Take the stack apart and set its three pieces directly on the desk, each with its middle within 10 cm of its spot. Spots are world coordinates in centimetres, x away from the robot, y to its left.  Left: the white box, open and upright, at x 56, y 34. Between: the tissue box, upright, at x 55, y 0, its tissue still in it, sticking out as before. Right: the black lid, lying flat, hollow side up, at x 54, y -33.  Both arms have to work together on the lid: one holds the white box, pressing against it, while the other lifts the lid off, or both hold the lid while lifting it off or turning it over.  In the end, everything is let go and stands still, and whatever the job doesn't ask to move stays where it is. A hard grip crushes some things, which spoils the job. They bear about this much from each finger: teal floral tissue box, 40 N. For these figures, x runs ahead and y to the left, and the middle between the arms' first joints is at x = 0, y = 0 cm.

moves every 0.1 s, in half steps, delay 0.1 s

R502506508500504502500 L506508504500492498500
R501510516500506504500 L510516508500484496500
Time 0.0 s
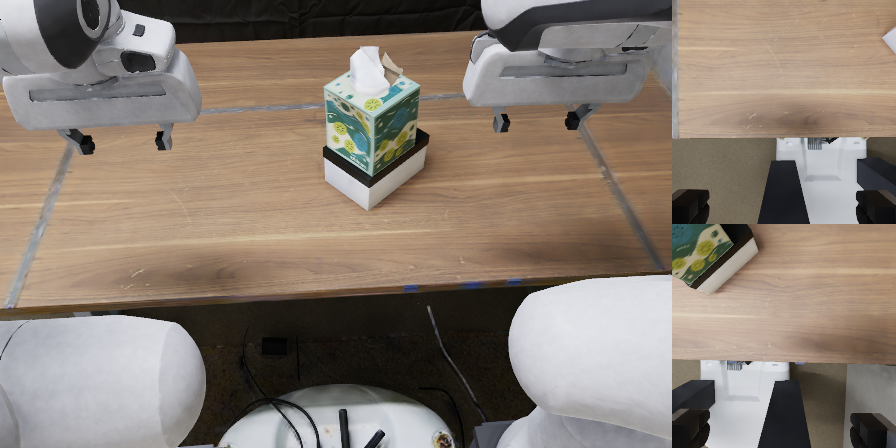C550 R556614385498600497600502505078e562526272 L431613377502600497600499505078e437526264

R502520532500512508493 L519530515500470492493
R504528546497518512493 L529544521501460488493
R505538556495520514495 L535556526499452486492
R505542562491522516500 L537562528497448486500
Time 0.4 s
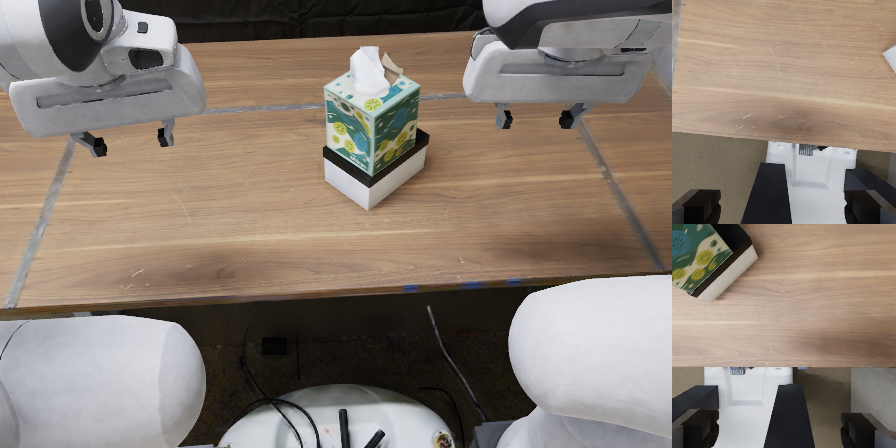C550 R556615388495600498600505501068e562525275 L433615379506600500598494518067e437525265

R505546566491524516493 L537564528495446486493
R505546568489524515500 L535564530495446486500
R503548570489524513494 L537564530495446486493
R501548570489522513495 L537564530495446486500
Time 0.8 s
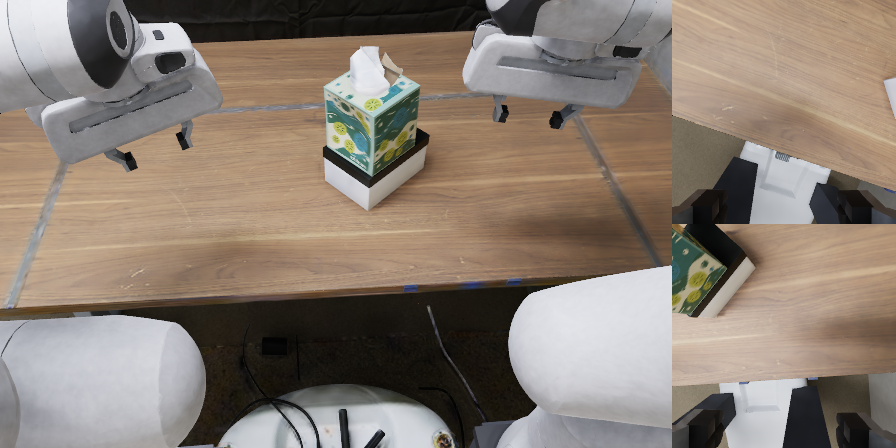C550 R557620395488599497599512491060e562521286 L438622382513599501589487543059e437523273

R498550572487522513495 L539564530495446486494
R498550572487522513500 L539564530495446486500
R496552574485524513493 L543564530495448484493
R494554574485524513500 L545566528495448484500
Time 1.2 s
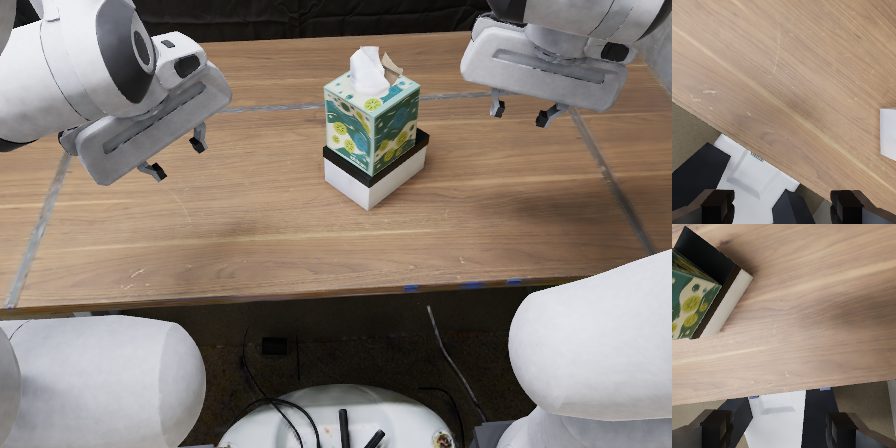C550 R557625403481598494597517481051e562520300 L443629387520598505574482565051e437521281

R492556576485522511493 L547566528493448484492
R490558576483522511500 L547566528493448484500
R488558578483522511493 L547566530493448484493
R486560577481522511500 L546566532493448484500
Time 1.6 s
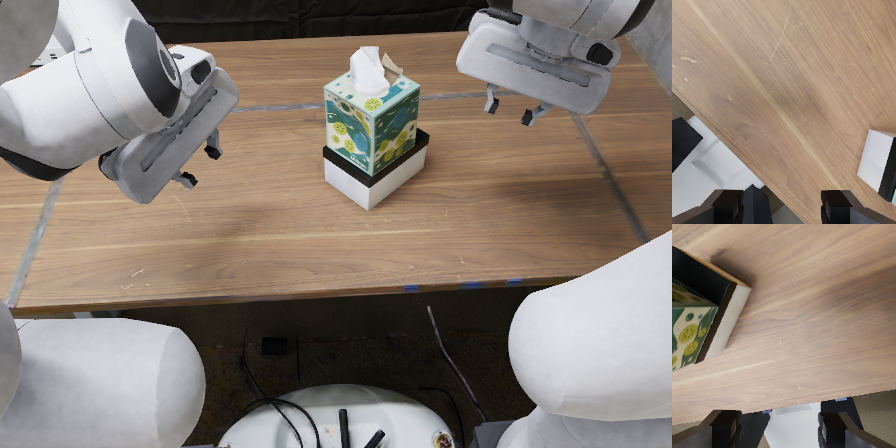C550 R556631411475596490593521471042e562520314 L449637391527596509553477582041e437520291

R484560575482520509493 L548564534491448484493
R482560575480520509500 L550564537491448484500
R480560573478520509493 L552564541491448484494
R476560575475520511500 L552566541491448484500
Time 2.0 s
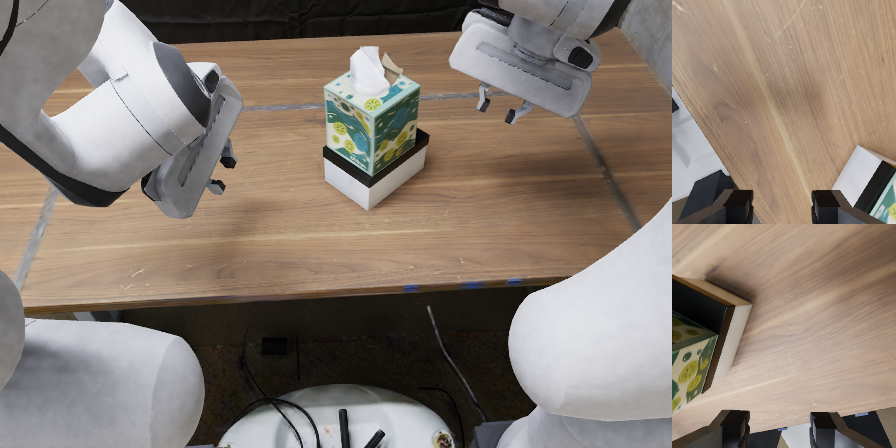C550 R555638421470594487589523461033e561523328 L455644394533593515527475593031e438520301

R474562575474520509493 L554568541491450484494
R472564577474518509500 L554568543491450484494
R470568579474518509493 L554568543491450482500
R466568578474518509500 L554570545491452482500
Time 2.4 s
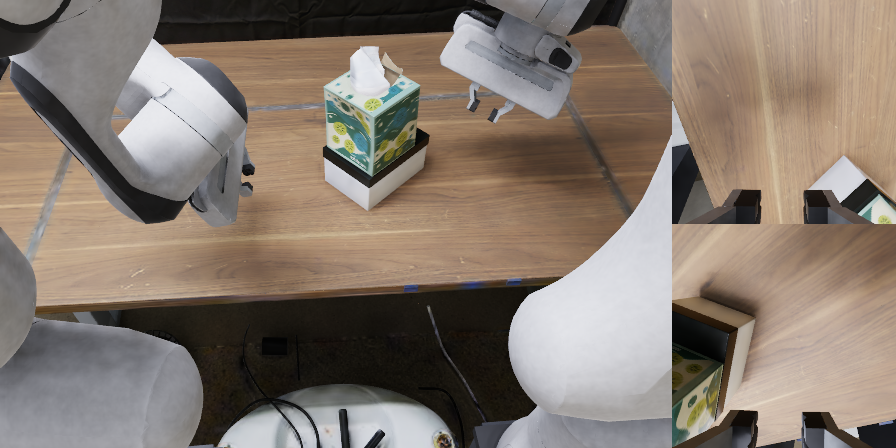C550 R552645430465592481584522451023e560529342 L462651399538590521499477597022e441522313

R464570580472518507493 L554572545491454482493
R462572580472518507500 L554572545493454484493
R458574584472516505493 L556574545493454484491
R458576584472516505500 L558574545493454484500
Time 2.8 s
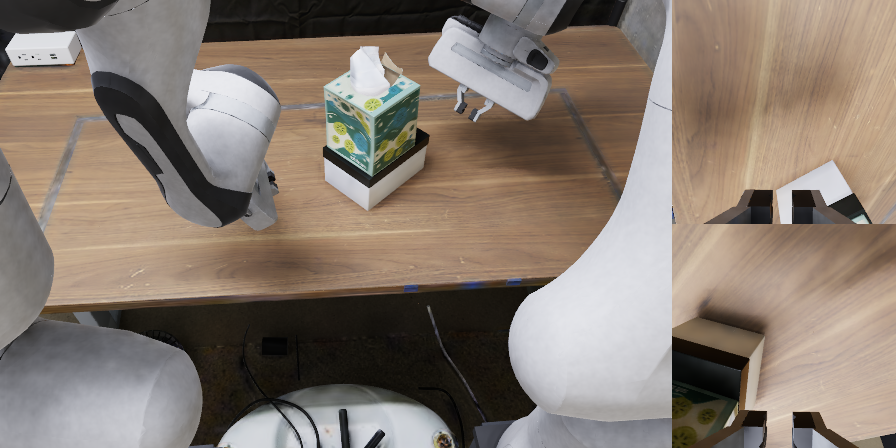C550 R549653440461588474579518442014e559538355 L470658404542586528472483594011e444526324

R456576586470516503495 L560574545491456482495
R456576582472516503500 L558572545493458484495
R465562566478512503500 L542560536495470490500
R467556558480510503500 L536554532494474492500
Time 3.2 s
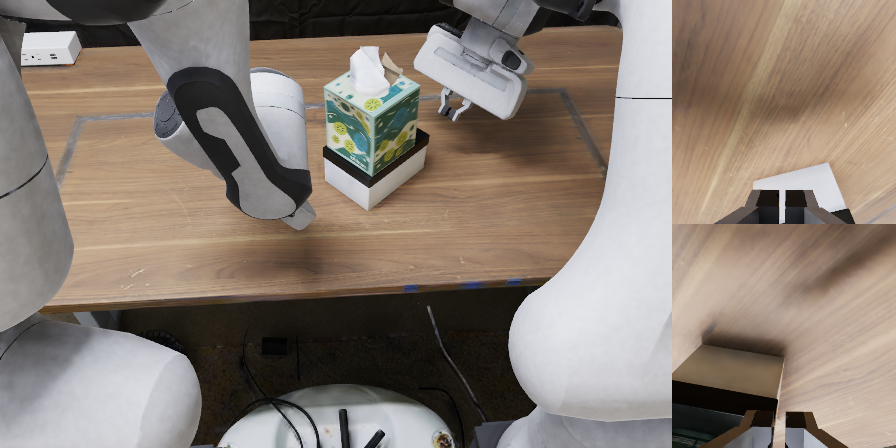C550 R543662449459585467575511435006e558550367 L478665409545582535450491586003e447531335

R469548553480510503500 L531548530494476492500
R472540549482510501500 L527542527496478494500
R474538545484508501500 L525538523496482494500
R478532535488506501500 L519534519498486496500
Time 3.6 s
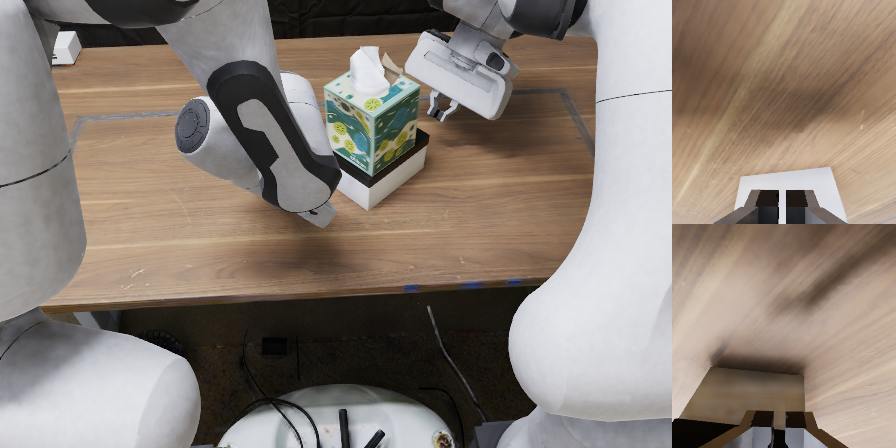C550 R540668456458582462572505431006e558560374 L484670413545580539438497578003e450535341

R479530529488506501493 L517530515498490498496
R481526523490506502493 L513528515498492498500
R481524521490504502500 L513526513500492498500
R481522521490504502500 L513526513500492498500
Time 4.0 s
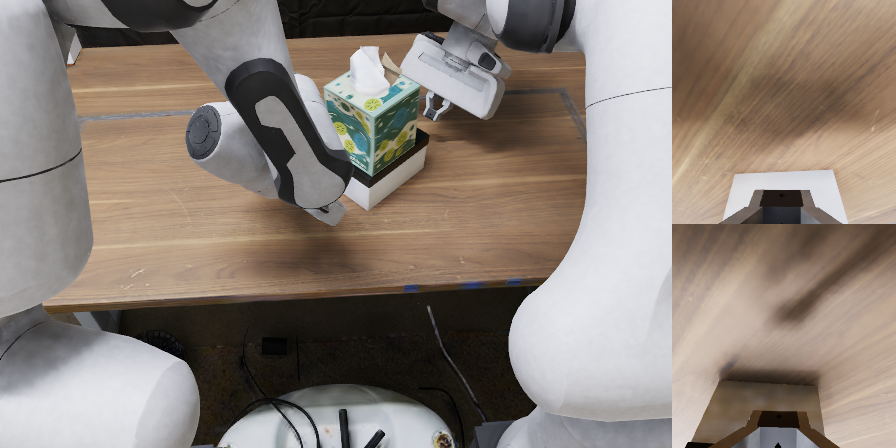C550 R539670459457581460571503430000e558566377 L485672414545580541434499575000e451537344

R481524521490504502500 L515526511500492498500
R483524519490504502500 L515526511500494498500
R485520515492504502500 L512524509
R487518511492504502500 L508522508
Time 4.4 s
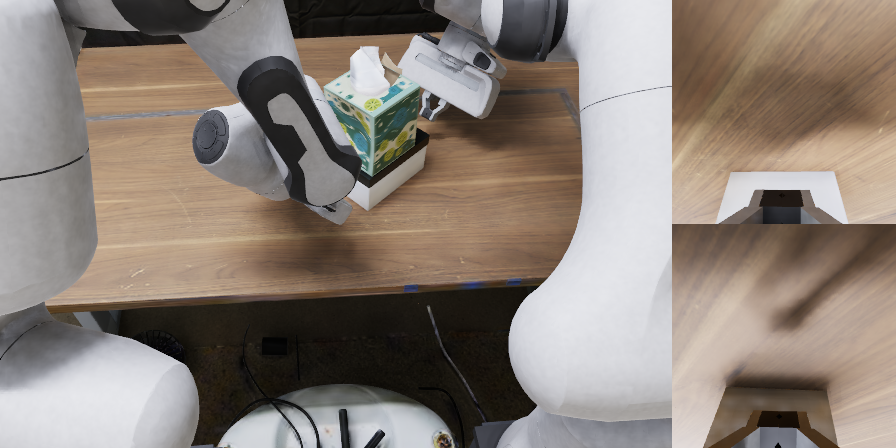C550 R537672461457580459570501429000e558570379 L487673415544579542431500572000e452539345

R490514507494502502500 L504518506
R490510505494502502500 L504516506
R490510504494502502500 L504516504
R490510504494502502500 L504516504
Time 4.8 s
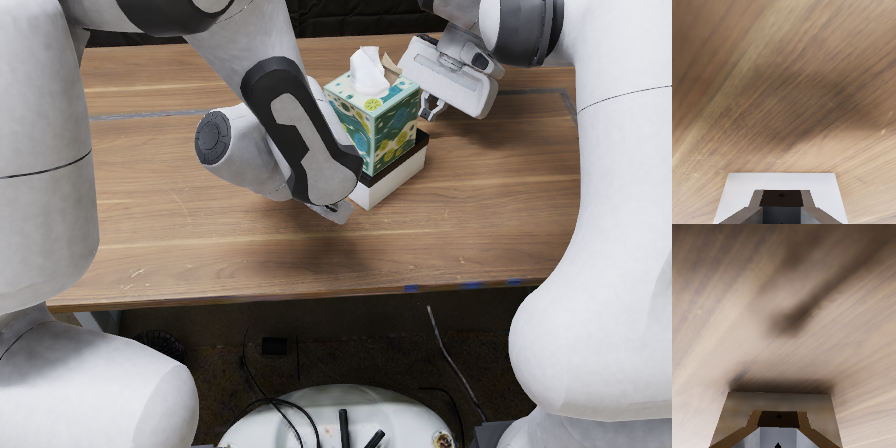C550 R537672462457580458570501429000e558571379 L487674415544579543430500572000e452539345

R492510504 L504514502
R494508502 L504512502
R498504502 L502506502
hold
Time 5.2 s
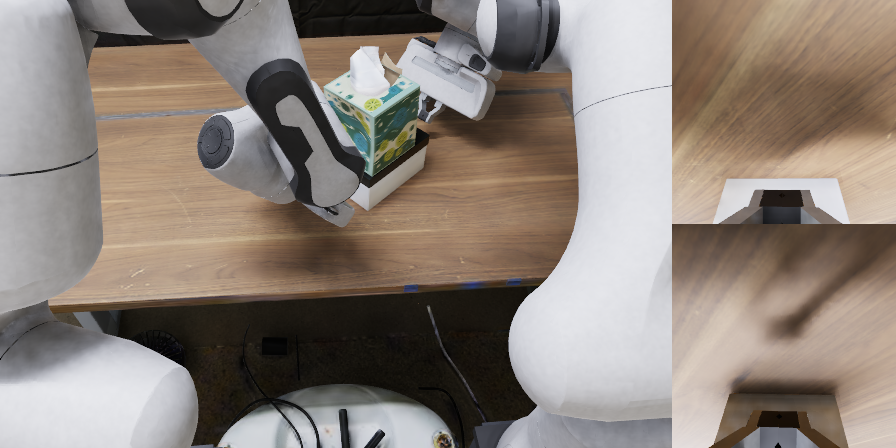C550 R536674462456579457570499428000e557573380 L488676416544579543431500572000e453540347

hold
R500496500
hold
hold
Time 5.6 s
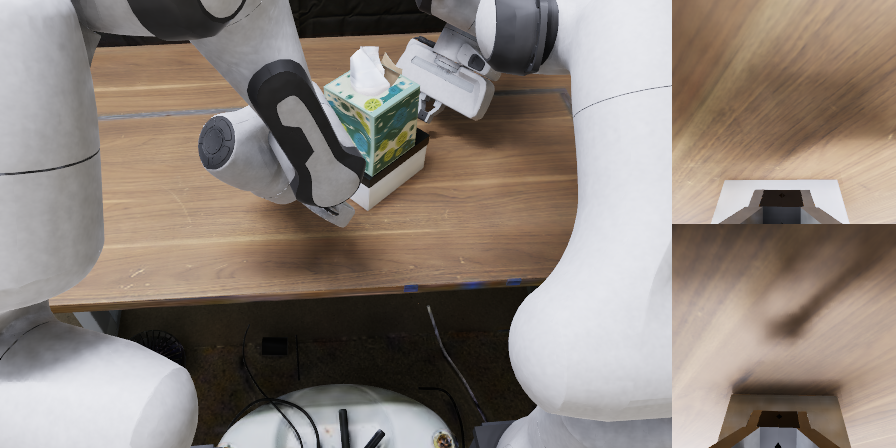C550 R536674463456579457570499428000e557574380 L488676416544579543431500572000e454541347

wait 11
R487506483 L515504513
R472514469 L531512528
R456520454 L546520542
R447522447 L555532553
R452514454 L550538549
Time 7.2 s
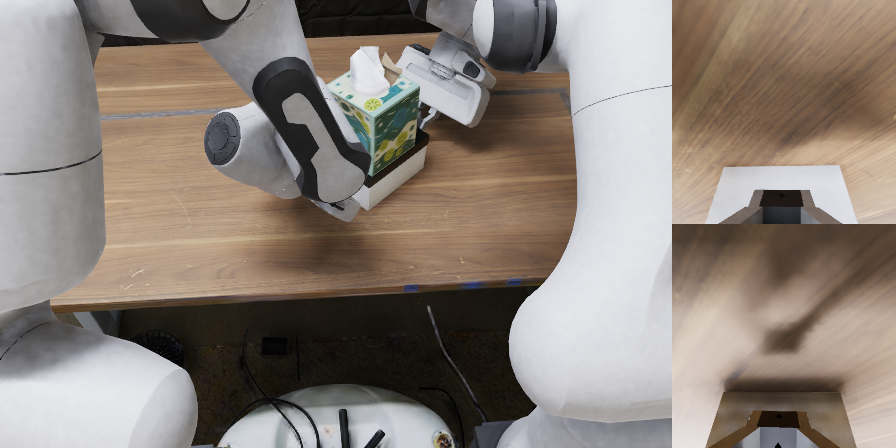C550 R532676459455577455570498428000e556573380 L491675419546577544431499573000e455541347

R462506462506500498500 L540538542494496502500
R473498473 L528532533494496502500
R481494479504500502500 L525522529494496502500
R481494479502500504500 L525512527496496500500
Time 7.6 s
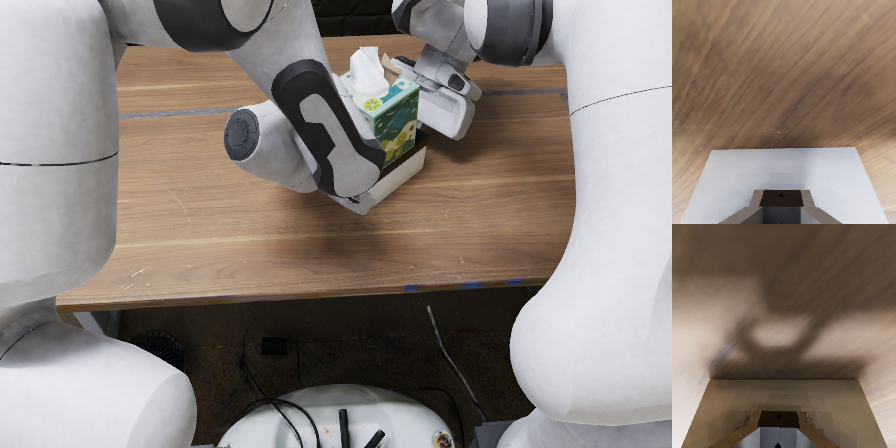C550 R526678454456578455570498428000e553569378 L497677424547577544432499573000e457545351

R471494471496498506500 L534504532500498496500
R458492462494496508500 L546494542502500492500
R444488453492496510500 L558484551505500488500
R440464453492496510500 L552452551505502488500
R436440453492498510500 L546422550505504488500
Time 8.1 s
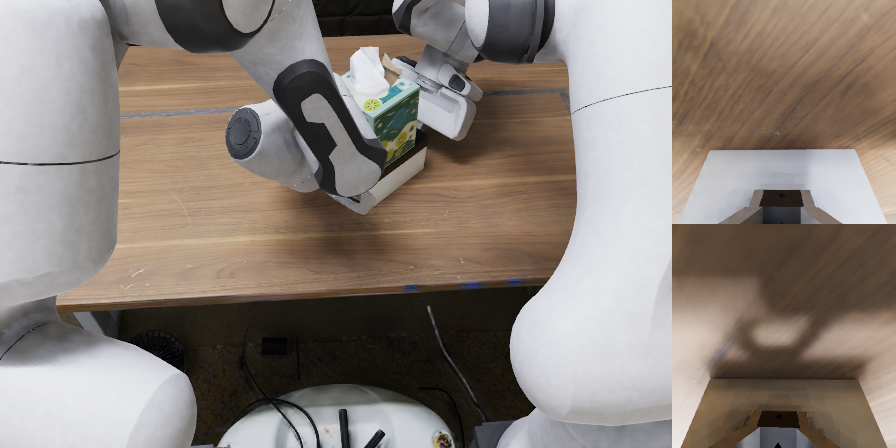C550 R527678453456578455569498428000e553568378 L497677424546577544431499573000e457545351

R411432446492504510500 L520408549504510490500
R385432436490510509500 L494400548506516490500
R381446430490508507500 L492412542507516488500
R364468423490510505500 L480432535505520488500
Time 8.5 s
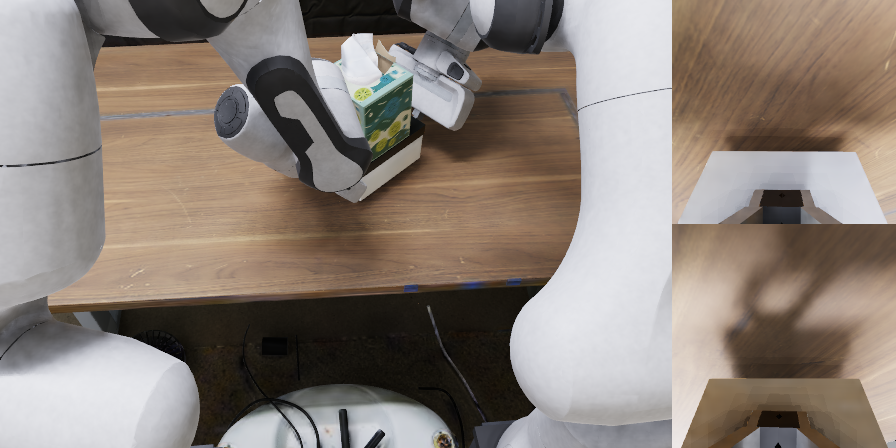C550 R523670454453578458566500425000e553564376 L492671426547578541434499575000e452542349

R356484419492512506500 L476450531505524486500
R378494424490510505500 L501460530505520484500
R372496422492510506500 L501464530503520484500
R368494423492512504500 L496464532503524484500
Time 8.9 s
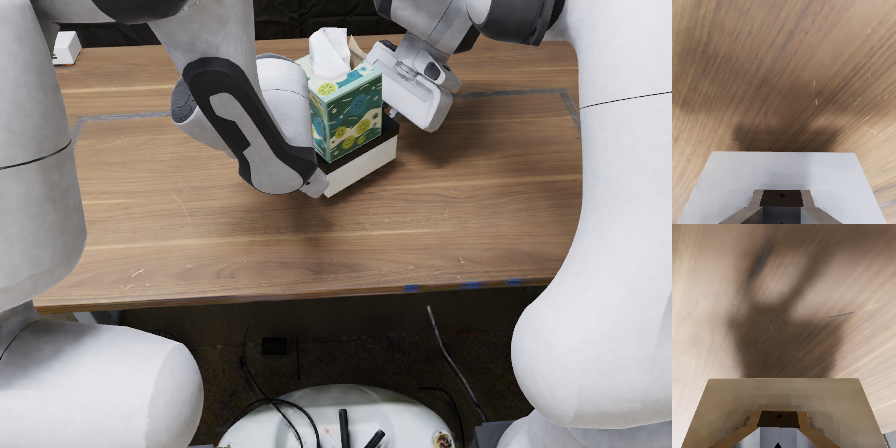C550 R513668451449577462559500419000e550559373 L479669426549579537441499580000e445538346

R354492423492516504500 L486462533503528484500
R369488427494510506500 L506462534503522484500
R363488427494512506500 L502462532503522484500
R387488432494506506500 L533462530503518486500
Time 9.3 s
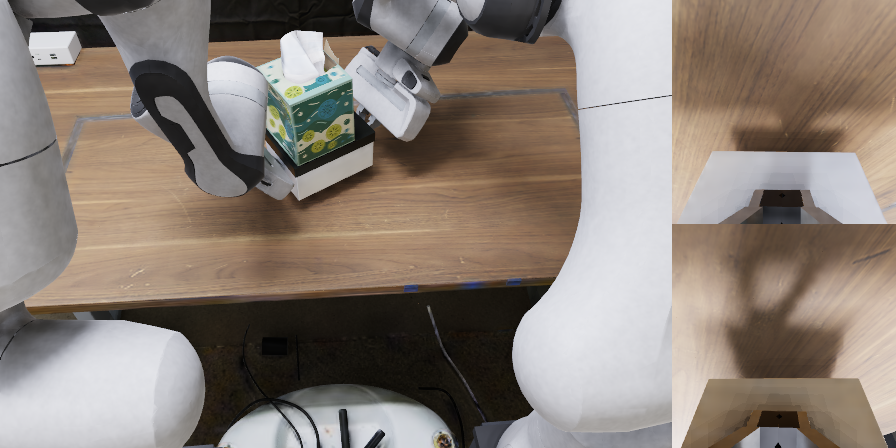C550 R503669448446578467551500414000e547557370 L467669426552579532448499586000e440537346

R377488432494508506500 L523462529503522486500
R363488429494512506500 L509464528501524486500
R373486434494508506500 L521464529501520486500
R359486433496510504500 L511468527499522486500
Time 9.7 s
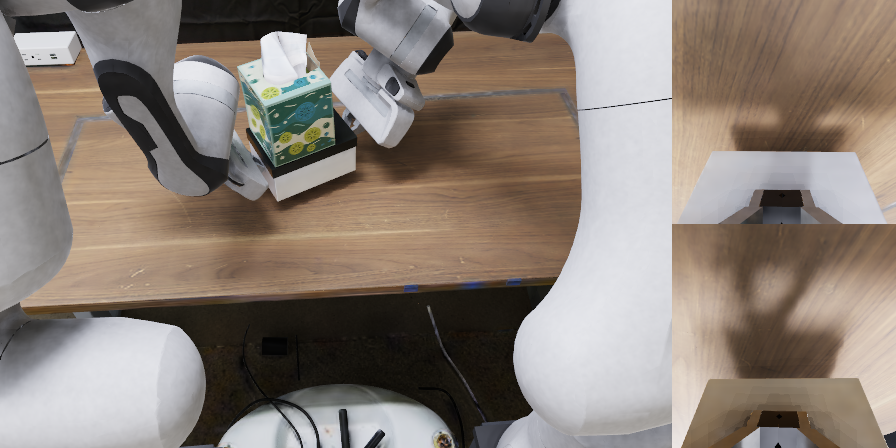C550 R494669445443577472544499410000e544555369 L457669426555579528456499590000e437537345

R379486438496506504500 L533468526499518488500
R369484435496510506500 L521470525499522488500
R357484433496512506500 L511472527499526488500
R371482440496510506500 L525472527499522486500
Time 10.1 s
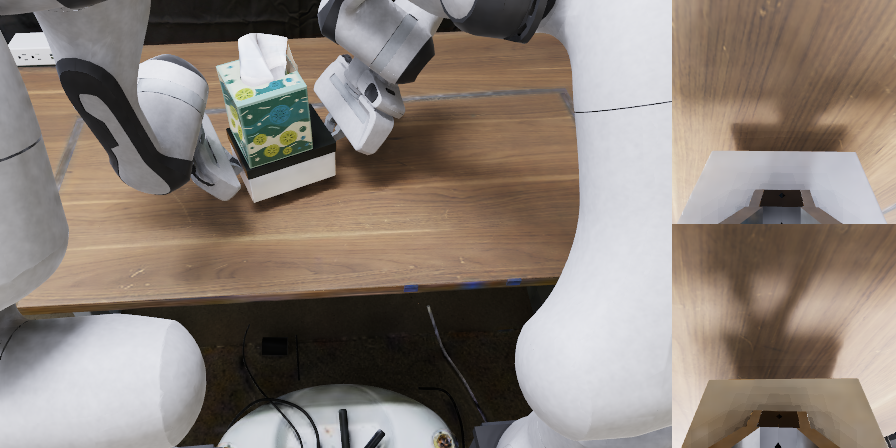C550 R487669442442577476537499407000e541553367 L448669425556579524462499592000e433536345

R361482439496512506500 L515474527499524486500
R379480446498508506500 L537476528499522488500
R369480443498510506500 L525480527499526488500
R357478441498514506500 L511484527499530488500
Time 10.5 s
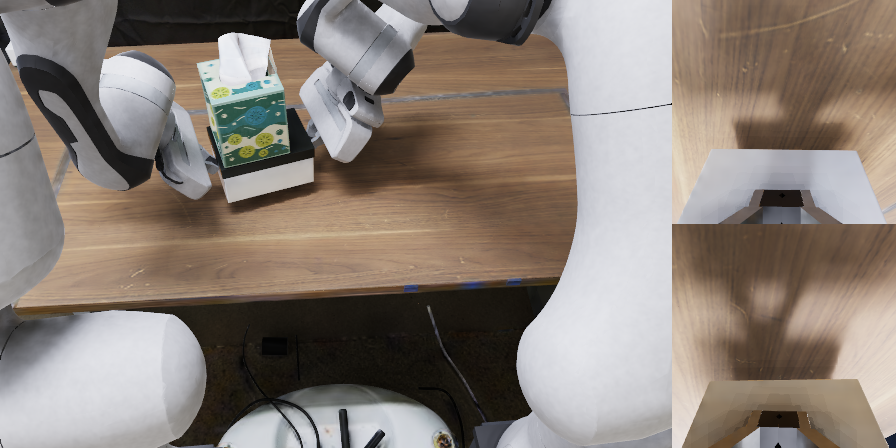C550 R480670440440578479531499405000e538553366 L441668425558579521467500594000e430536345

R367476445498510506500 L525486525499526488500
R357474443498512506500 L511494525497528488500
R376472450498508506500 L533500522496524490500
R366470449498510508500 L521504523496526490500
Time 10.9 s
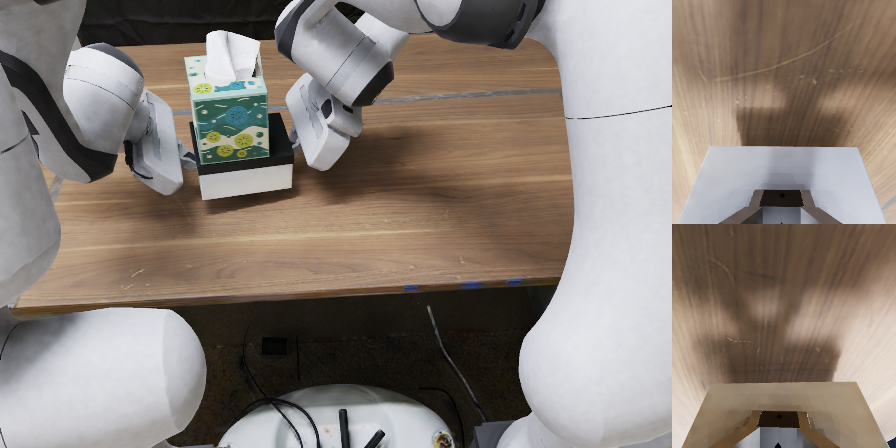C550 R471671437439578484524499403000e535553364 L431665426560578517474499597000e427537344

R354468449500514508500 L507510522495530490500
R366468453500510508500 L521512521495526490500
R356468451500512508500 L507514520495528490500
R376468458500508508500 L527516517495524490500
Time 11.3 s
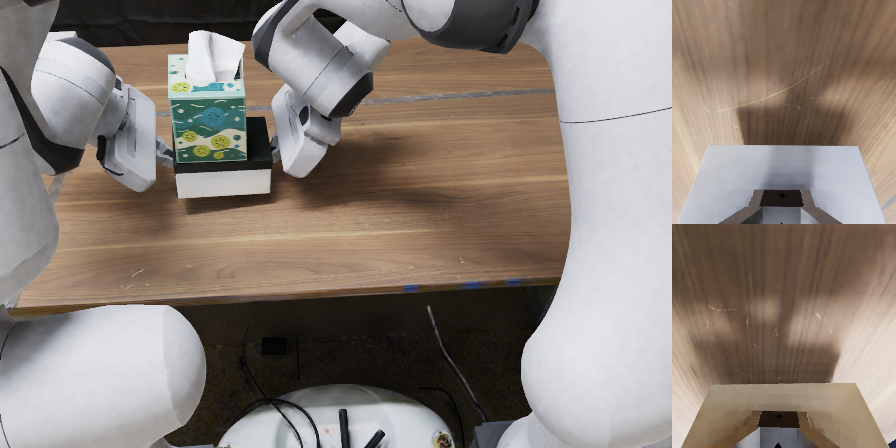C550 R462671434439578489516499401000e532553363 L422664426562578512482499598000e423538346

R366468457500512508500 L515518519495526490500
R354468457500516508500 L501520518493530490500
R366468461500512510500 L515520517493526490500
R356470461502514510500 L501522514493526490500
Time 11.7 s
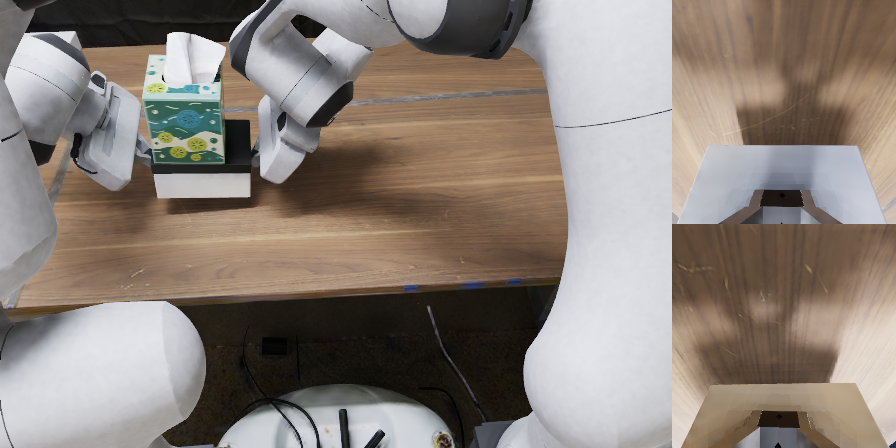C550 R455670432438579493509498400000e529553361 L415664427563577508489499599000e420540347

R375472468502508510500 L521522513492522492500
R365482469502512510500 L509532514492526492500
R355490471502514510500 L499542514492528492500
R351496473502514510500 L493546514492528492500
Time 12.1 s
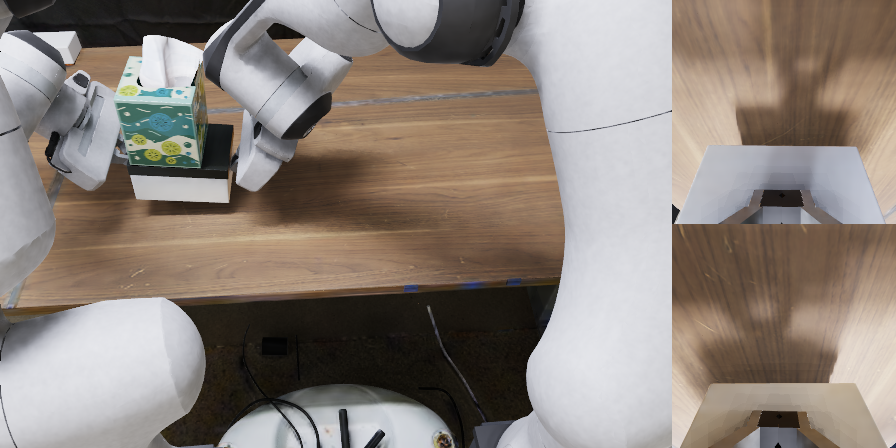C550 R448670428438579497502498400000e525553359 L407665427563577503497499600000e417543349

R359506477504512510500 L497558514492524492500
R375510484503508512500 L509562514492520492500
R392506491503506512500 L525556515492516492500
R412502498504502510500 L535550514492514492500
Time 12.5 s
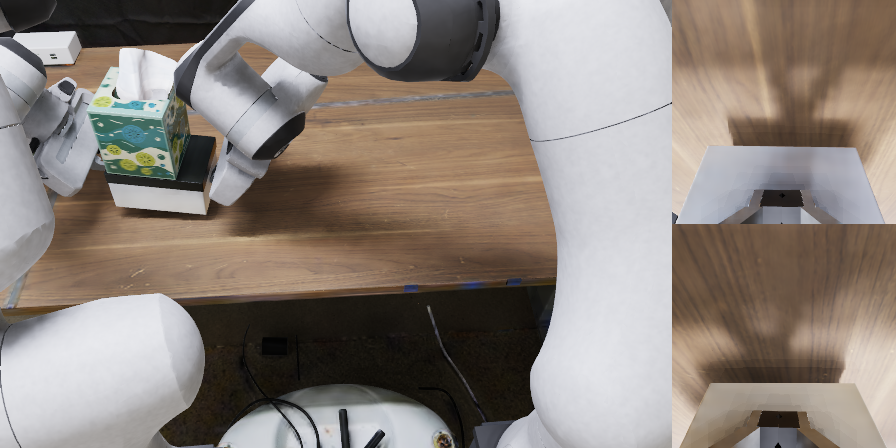C550 R439675425439579502494498400000e520557359 L398670427563577499504499600000e413548353

R424498502505500510500 L539546512492512494500
R426488502505500510500 L544534510492510494500
R430488503505498510500 L542532508492510494500
R434490501505498510500 L540532508494508496500
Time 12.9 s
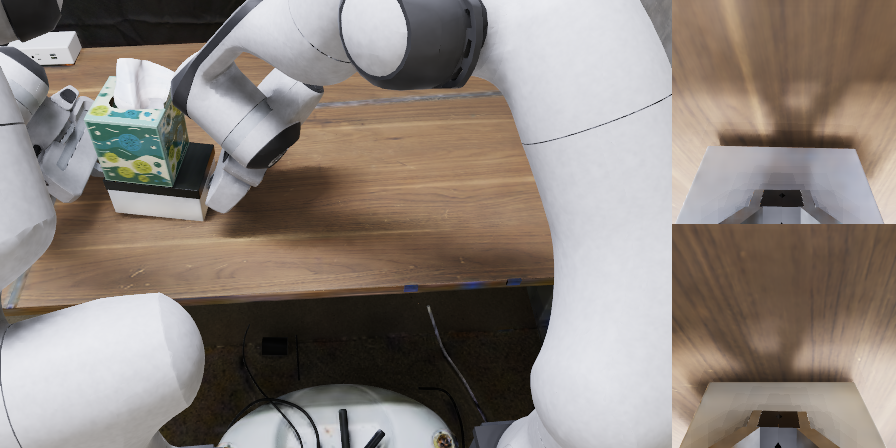C550 R438678425439579502493497400000e519560361 L397674427563577497505499600000e411552356

R436492501508498508500 L538532506494508496500
R440496501508498508500 L536534506494508496500
R444502501508496508500 L534536506494508496500
R446506501506496506500 L532538506494508498500
